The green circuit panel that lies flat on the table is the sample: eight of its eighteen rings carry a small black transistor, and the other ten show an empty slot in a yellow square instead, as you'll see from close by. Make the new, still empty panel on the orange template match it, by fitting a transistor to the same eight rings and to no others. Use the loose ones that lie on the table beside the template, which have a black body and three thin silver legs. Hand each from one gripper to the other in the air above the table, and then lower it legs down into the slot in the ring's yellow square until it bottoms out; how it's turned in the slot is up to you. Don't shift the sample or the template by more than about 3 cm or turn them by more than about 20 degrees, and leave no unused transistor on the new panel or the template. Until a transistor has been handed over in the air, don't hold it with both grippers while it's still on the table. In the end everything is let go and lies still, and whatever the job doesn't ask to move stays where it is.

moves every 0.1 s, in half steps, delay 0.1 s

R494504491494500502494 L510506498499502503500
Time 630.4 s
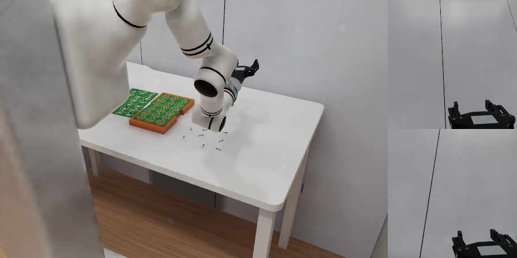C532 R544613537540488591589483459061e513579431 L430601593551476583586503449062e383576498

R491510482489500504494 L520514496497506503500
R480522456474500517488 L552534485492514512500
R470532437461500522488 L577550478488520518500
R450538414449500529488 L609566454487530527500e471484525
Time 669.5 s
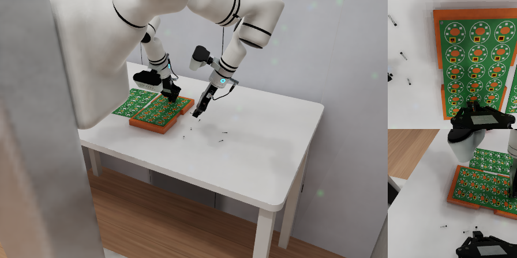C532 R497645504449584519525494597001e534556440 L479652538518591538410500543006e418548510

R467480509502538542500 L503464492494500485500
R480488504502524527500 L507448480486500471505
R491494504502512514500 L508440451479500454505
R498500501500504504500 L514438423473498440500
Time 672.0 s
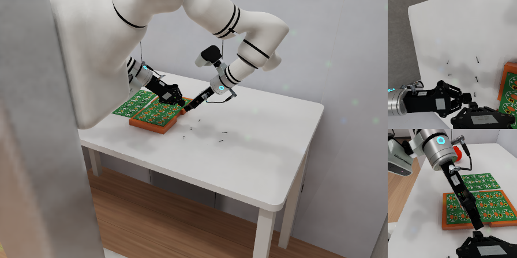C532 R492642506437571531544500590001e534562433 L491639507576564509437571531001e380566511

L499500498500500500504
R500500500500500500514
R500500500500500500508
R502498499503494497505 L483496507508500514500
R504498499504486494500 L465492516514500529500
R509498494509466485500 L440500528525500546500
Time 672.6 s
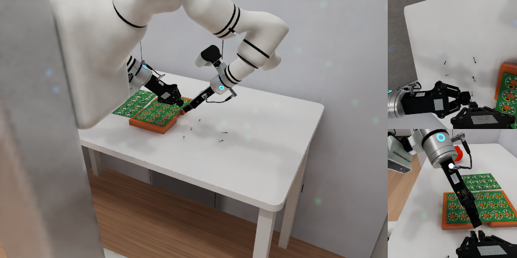C532 R493642505437572528536496593010e533560437 L486639509566574514427559535001e386561514

R512500493513450480500 L421514540533500560500
R510506494516436474500 L420524537533502566500
R510514494516426470500 L428528531533502566500
R505518496518422469500 L457530515527502552500
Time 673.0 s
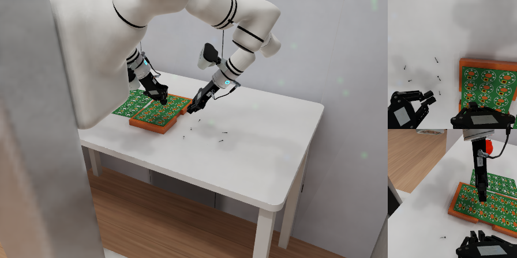C532 R496643504442581511494482598010e529556447 L471644517531590531411517541001e400554516

R499520498520422468500 L483528500519502536500
R497522499519420467500 L498522494507502517500
R496522501519418467500e465494536 L501514493
R495522504521418468500 L500506500
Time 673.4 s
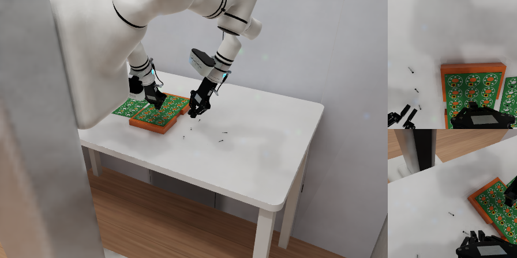C532 R498648503463593494437479575010e522552458 L469648517518591538410500543001e412553511

R491520504522418469500 L498504501
R492520501520420470500
R492518501519422471500
R492516501516434476500
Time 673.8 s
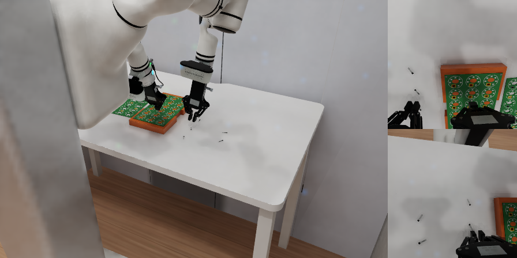C532 R498652503488599494404490527010e520552460 L469649517518591538410500543001e412553511

R492512501515444479500
R494508500510462487500
R495504498504478494500
R502502499503492497500
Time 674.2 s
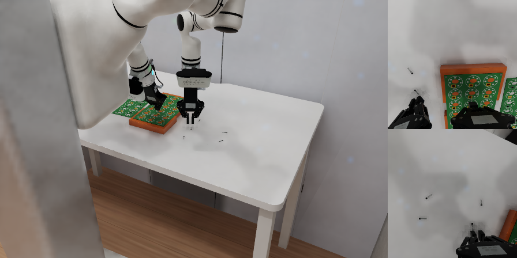C532 R496654504499600500400499497010e520552461 L469649517518591538410500543001e412553511

hold
hold
hold
hold
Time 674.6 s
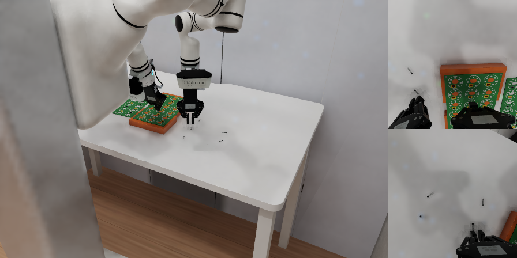C532 R496654504500600501400500497010e520552460 L468649517518591538410500543001e412553511

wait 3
R502510499 L500504500
R502520499500498500500 L500506500
R501522497 L500504500
R497516499
R497512499
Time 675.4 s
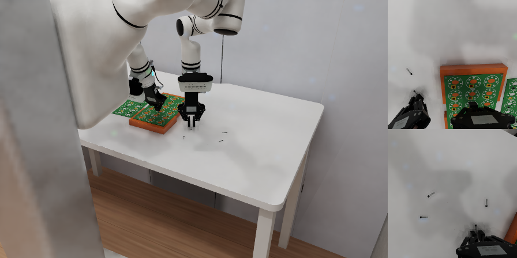C532 R497657504500600501400500496010e519553460 L468650517518591538410500543001e412554511

R497510499
R497508499
R497506499
R497506499 L500502500
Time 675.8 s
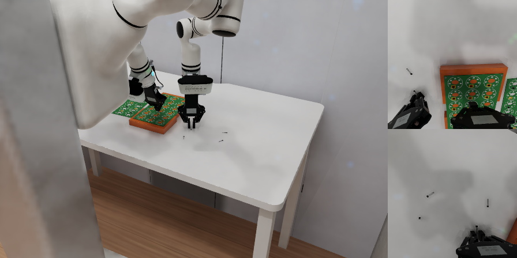C532 R497659504500600501400500496010e518554460 L469650517518591538410500543001e412554511

R497506499 L500506500
R499506498497500499495 L500506500
R499504498497500499495 L500504500
R501504497500500500495
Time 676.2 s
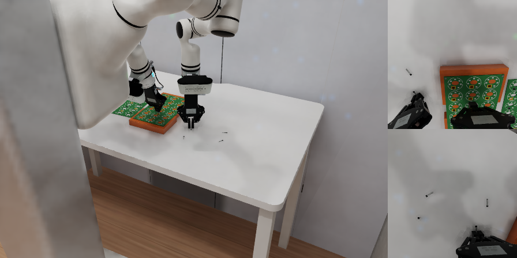C532 R497659504500600500400500496001e518554460 L469650517518591538410500543001e412554511

hold
hold
hold
R499502498499500498504
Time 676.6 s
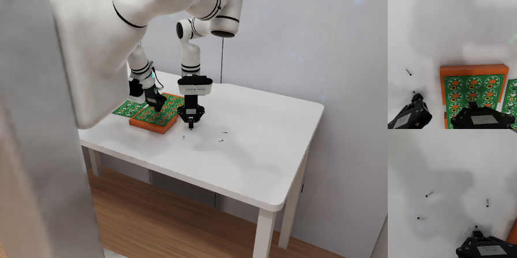C532 R497659504500600501400500496001e518554460 L469651517518591538410500543001e412554510

R499500498496506501500 L500506500
R499496498496512506500 L500512500
R499490496491534515500 L499512498
R499484498487552520500 L499508498
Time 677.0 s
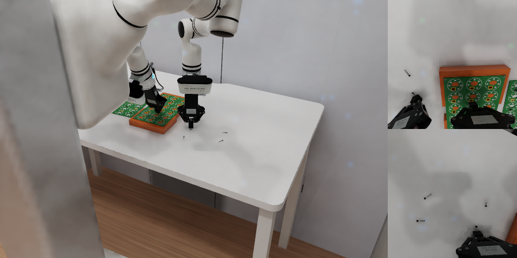C532 R496658503494600497400494507001e517554461 L468652517518591538410500543001e412555510

R503478501482568525500 L499502498500500500514
R499472503480576530500 L500500500500500500507
R497472503479582532500 L500490500
R496472501477584533500 L500482500
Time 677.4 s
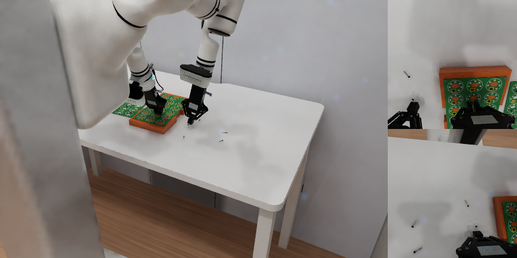C532 R496653503468594493426479564001e518554461 L468652516518591538410500544006e410554512

R494472502477582533500 L506466500494500485500
R492472501479582534500 L513454499486500471505
R491472504479582534500e546524449 L533444497477498453505
R496472501479580534500e553534427 L555438493472496440500
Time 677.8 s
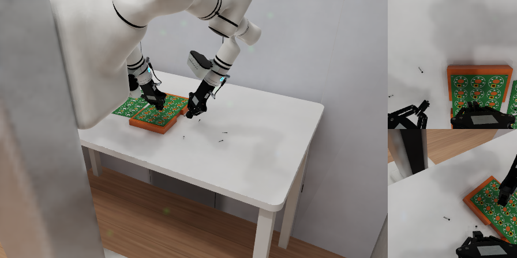C532 R494648504448585503473480594001e521556456 L473644513536589528413522544009e401554515

R493474505481578533500 L567450484469498435500
R495476504484574530500 L569464479469498435500
R495480504486562525500 L550488480474498450500
R493482503489550522500 L530508488480498467500
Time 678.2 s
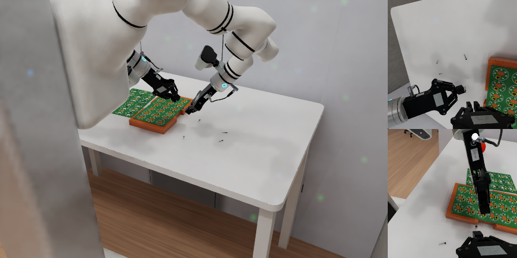C532 R493644505438575523529495596001e529563440 L488636509572569512432565535010e382560516

R493488505495532515500 L514510492490498485500
R497492503499518509500 L505502496496498495500
R500494504500508504500 L504496499
R500496504
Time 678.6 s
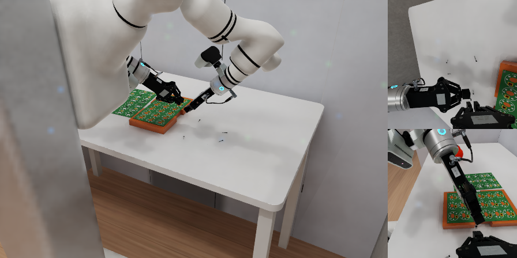C532 R492642505437571531544500590001e530566432 L489637508576565509436570532010e378564512

R500496504
R499496503
R499496503
R499496503
R499496503
R499496503
R499496503
R499496503
R499496503
hold
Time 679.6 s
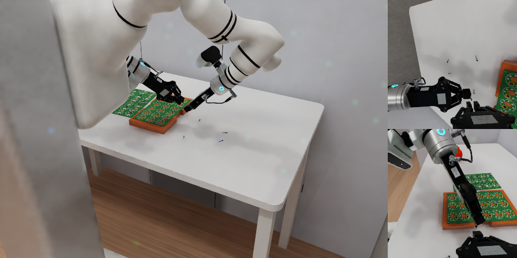C532 R492642505436571531544500590001e531566432 L489637508576564509436571531010e378564512

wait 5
L502504499
L506508498
L507510497
L507510495
L505506496
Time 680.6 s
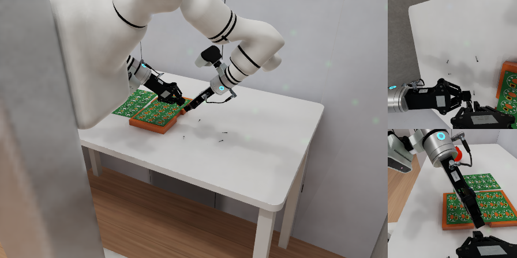C532 R492642505436571531544500590001e531566432 L491638507576564509436571531010e379565512

L504504499
L502502499502502499495
L500500500502502499495
L500500500500500500495
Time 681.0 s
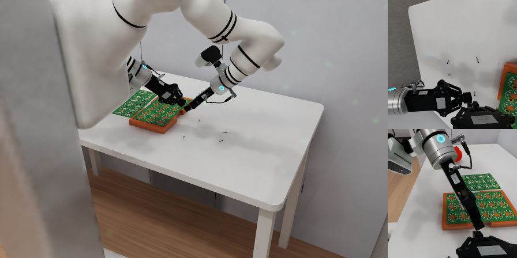C532 R492642505436570531544500590001e531566432 L491639507576564509437571531001e379566511

hold
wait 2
R502502499499500498514 L500500500500500500504
R502502499500500500508
R504498500495510498505 L480498515508500514500
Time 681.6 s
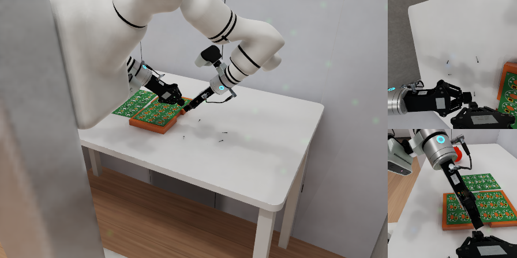C532 R492642506437571532546501589010e531566430 L490639507575565510435569531001e381563513

R507496497490518496500 L458494530513500527500
R517500500481534490500 L429502559526500548500
R527508502471552486500 L407514580534500562500
R523514510465562482500 L407520585536502568500
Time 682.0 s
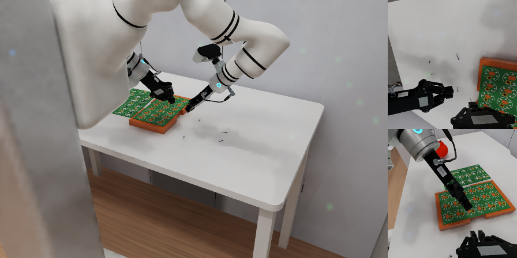C532 R496643506450580535568511573010e533565428 L477641516553583520418543538001e389555518

R519518514462564481500 L411526583535502566500
R514520518462566481500 L443530555526500550500
R510520520462566481500e470502575 L474530526519500536500
R502524516461564483500 L494522502507502519500
